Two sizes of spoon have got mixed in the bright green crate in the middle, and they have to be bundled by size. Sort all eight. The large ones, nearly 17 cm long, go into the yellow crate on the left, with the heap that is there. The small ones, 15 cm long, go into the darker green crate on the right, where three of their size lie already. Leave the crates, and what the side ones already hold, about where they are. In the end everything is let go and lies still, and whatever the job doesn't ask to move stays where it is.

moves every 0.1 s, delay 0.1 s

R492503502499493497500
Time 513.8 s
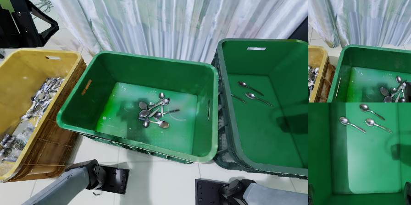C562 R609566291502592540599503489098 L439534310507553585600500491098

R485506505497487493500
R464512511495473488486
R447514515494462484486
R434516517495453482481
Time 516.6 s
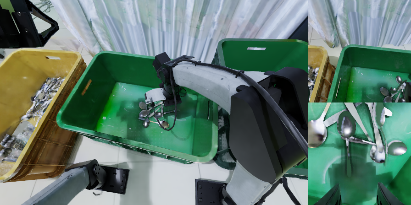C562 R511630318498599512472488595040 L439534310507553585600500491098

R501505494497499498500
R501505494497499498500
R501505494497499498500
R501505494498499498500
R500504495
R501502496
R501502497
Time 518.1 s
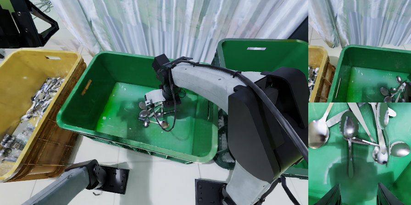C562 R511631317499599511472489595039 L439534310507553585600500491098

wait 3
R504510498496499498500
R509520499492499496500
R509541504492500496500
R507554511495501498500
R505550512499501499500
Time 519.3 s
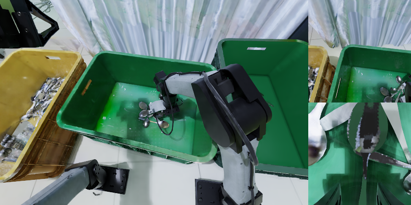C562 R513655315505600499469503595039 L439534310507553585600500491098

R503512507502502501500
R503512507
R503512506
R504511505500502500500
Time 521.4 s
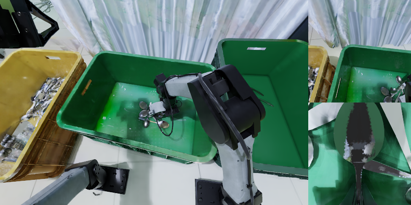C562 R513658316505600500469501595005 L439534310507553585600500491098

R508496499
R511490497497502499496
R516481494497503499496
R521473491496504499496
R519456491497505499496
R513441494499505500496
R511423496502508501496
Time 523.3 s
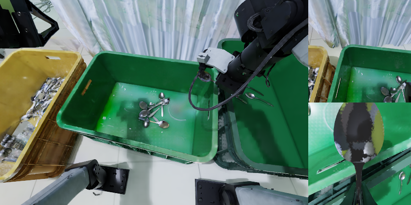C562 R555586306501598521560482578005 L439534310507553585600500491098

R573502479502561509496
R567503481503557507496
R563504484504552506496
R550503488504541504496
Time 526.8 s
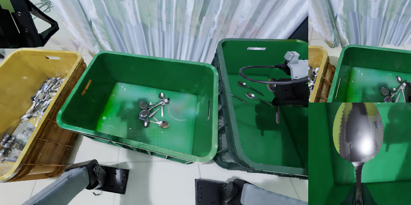C562 R594593294508599514599494490005 L439534310507553585600500491098

R542564510500498496496
R547582507497498498496
R549587506496497499496
R548586503496496500496
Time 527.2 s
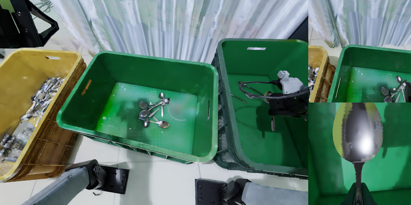C562 R605615293507599508599494488005 L439534310507553585600500491098

R547586502496496501496
R540580498496496502496
R534574496495496503496
R524555496496496503496
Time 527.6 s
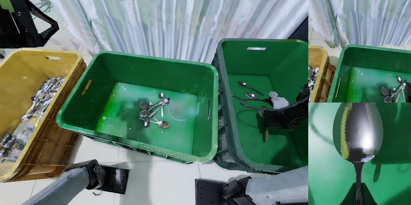C562 R618643290501600500599499487005 L439534310507553585600500491098

R518541498497497502496
R515523503499497501496
R512514503
R507508502500498500514
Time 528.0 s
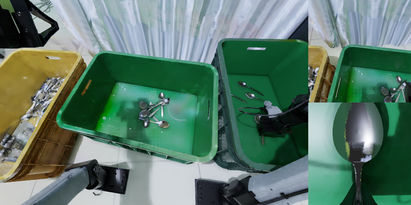C562 R623657289498600496599501488005 L439534310507553585600500491098

R502505499499498501514
R500504499499498501512
R500504499
R500504499
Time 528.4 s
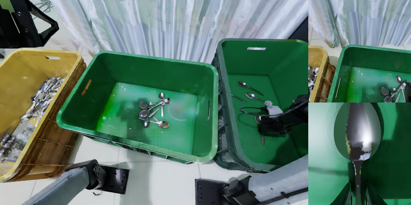C562 R625658289499600497599500488018 L439534310507553585600500491098

R499504498
R495494494496499504500
R490484490495499506500
R482458490495496506500
R475433490495493505500
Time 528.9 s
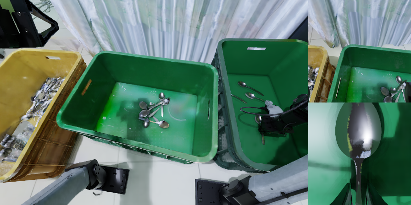C562 R624656289497600495599502489018 L439534310507553585600500491098

R467412499499487501507
R460404506502482498507
R447411507503476497509
R440419505502473498506
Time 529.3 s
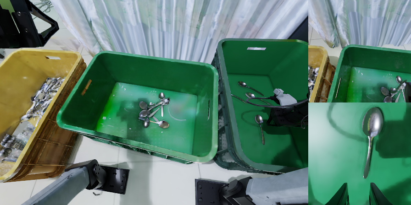C562 R617630291502600499600498499026 L439534310507553585600500491098

R436426505502470497509
R434429507503467497506
R429435511504461496507
R425440513504456495505
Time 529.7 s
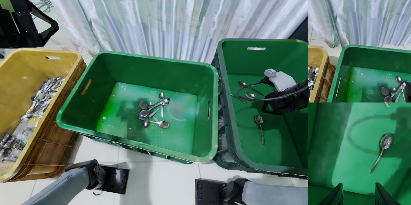C562 R598606297508599509595490530036 L439534310507553585600500491098

R419452517503450495505
R416461519503445494500
R413476519501443494500
R411487518500442493500
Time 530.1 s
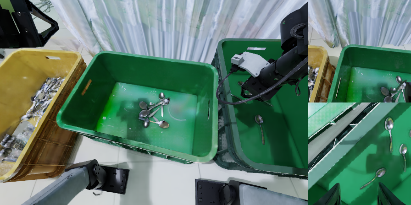C562 R572590306506598521566481572041 L439534310507553585600500491098

R409501519498444494500
R409512522498446495500
R411522522497451497500
R412528524498455499500
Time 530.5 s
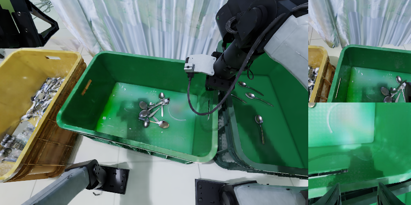C562 R541590314498598522514479597041 L439534310507553585600500491098

R414537524497461501500
R416544523496465502500
R422553522495470502500
R426559521495474502500
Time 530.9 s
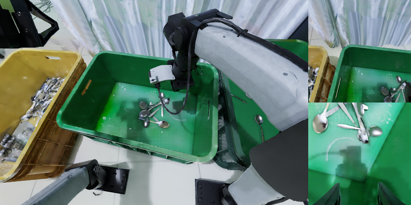C562 R514604321492599514475484596041 L439534310507553585600500491098

R438564517496480502500
R448567515497484502500
R466557507498489502500
R478546504499493502500
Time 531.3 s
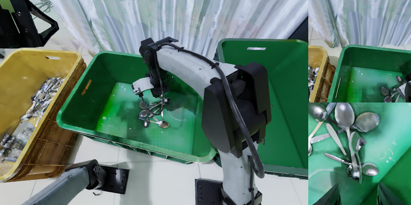C562 R495626327490599506457490590041 L439534310507553585600500491098

R489531499499495501500
R495526493497496500500
R497521490496496499500
R497517489496497499500
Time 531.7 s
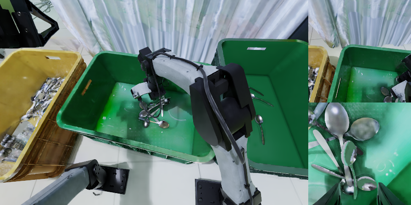C562 R493634328488599507455489589041 L439534310507553585600500491098

R497513490496497499500
R497511490496497499500
R497510490496497499500
R497510490496497498500
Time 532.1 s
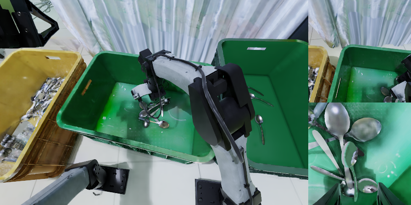C562 R493635328488599507455489588041 L439534310507553585600500491098

R497510490496497498500
R497510490496497498500
R497510490496497499500
R497510490496497499500
R498509492496497499500
R498507493497498499500
R498506493497498499500
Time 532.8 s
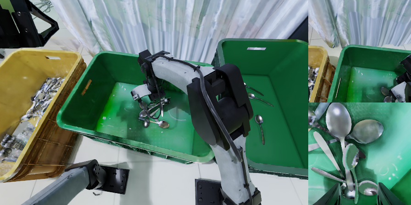C562 R492636328488599506454489588041 L439534310507553585600500491098

R498505494497498499500
R498505494497498499500
R498505494497498499500
R498504494498498499500
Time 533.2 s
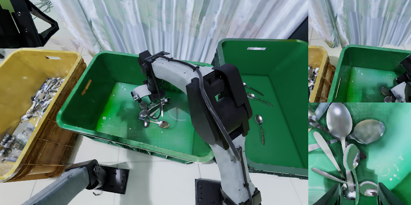C562 R492637328489599505454490588041 L439534310507553585600500491098

R498503494
R498502495
R499502495
R500502495
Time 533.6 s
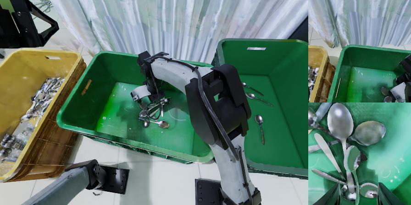C562 R492637327489599505453490588041 L439534310507553585600500491098

R500502496
R500502495
R500502496
R500502496
R506513497497501493500
R511524499496504485500
R510532499496504484500
R509534497495503486500
R508526494496502490500
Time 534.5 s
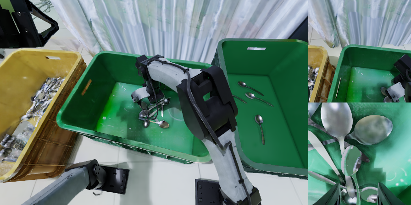C562 R492645328498600503454497589041 L439534310507553585600500491098

R506517497498502494500
R505507498500502496500
R503503499500501497500
R503502499
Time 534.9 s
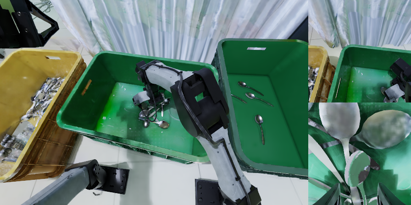C562 R494650327502600500455501589041 L439534310507553585600500491098

R502502499
R503502499
R502502499
R502502499
R502502498
R503502498
R503502498
R502502498
R503502498
R503502498
R503502498
R503502498
R503502498
R503502498
R502502498
R502502498
R502502498
R502502498
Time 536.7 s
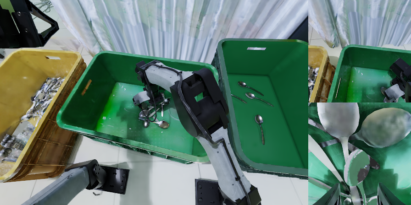C562 R494650328503600501455501589041 L439534310507553585600500491098

R501501498
R501501498
R501500498
R501500498
R501500498
R500506500500500500500
R499513502501500500500
R500517501
R501520500
R502519497499501499500
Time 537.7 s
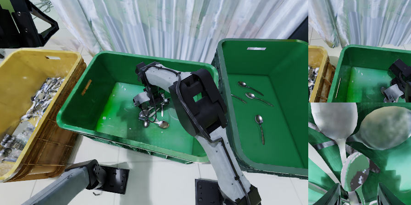C562 R494653328504600501455501589041 L439534310507553585600500491098

R502516497
R502511498
R501507499
R501504499500500500460
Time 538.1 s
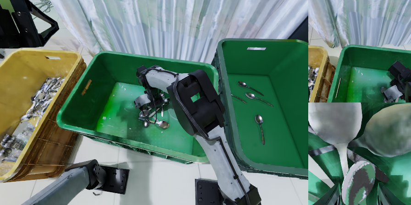C562 R494656327505600500456502590041 L439534310507553585600500491098

R501504498500500500460
R501504498500500500481
R501504498500500500490
R501504498500500500490
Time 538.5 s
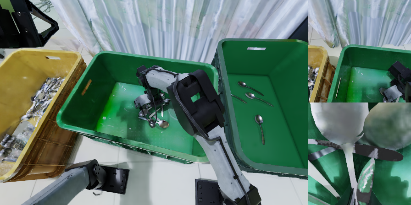C562 R494657327505600500456502590011 L439534310507553585600500491098

R501504498500500500490
R501504498
R501503498
R501504498
R501503498
R501503498
R501503498
R501503498
R501503498
R501503498500500500514
R501504498500500500509
R501503498500500500507
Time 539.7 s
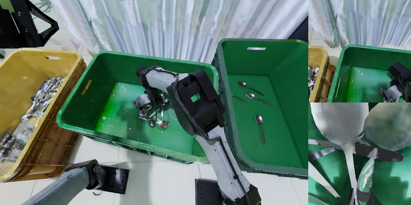C562 R495657327505600500456502590016 L439534310507553585600500491098

hold
hold
hold
hold
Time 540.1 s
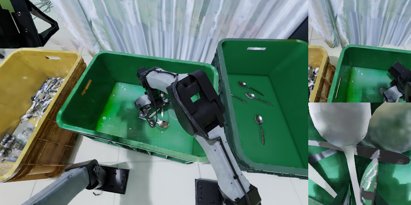C562 R495658327505600500456502590020 L439534310507553585600500491098

R500494499499499499500
R500490498
R497486498
R494482499
R492482501500498500500
R492483502501498501500
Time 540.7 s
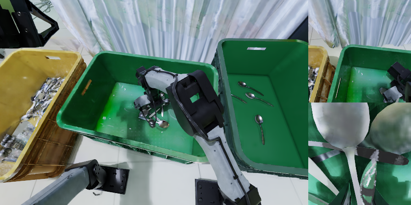C562 R494656326505600499455503589020 L439534310507553585600500491098

R495487501
R498490501
R498490502
R499490502
R498490502
R498490502
R499490502
R498490502
R498490502
R498490502
R498490502
R498490502
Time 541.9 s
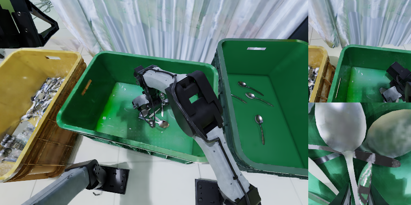C562 R493655326505600499454503589020 L439534310507553585600500491098

R498491502
R498492502
R499494502
R499494502
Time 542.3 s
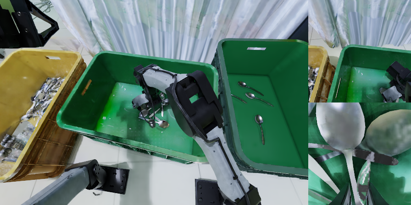C562 R492654326505600499454503589020 L439534310507553585600500491098

R499494502
R499495502
R499495502
R499495502
R499495502
R499495502
R499495502
R499495502
R499495502
R497493501
R496491501500499500500
R495490502
R495492502501499501500
